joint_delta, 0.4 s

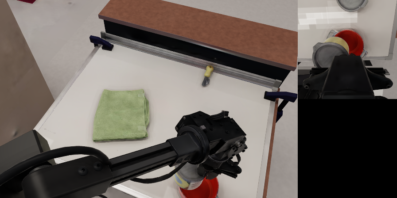R joints -39 -5 31 2 65 -38, 191 -159 131, 0 1 -100, -6 -100 -1, 8. Camera -4 -113 607, 54 20 -82, 35 -94 0

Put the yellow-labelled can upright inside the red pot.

R466529485500487471492
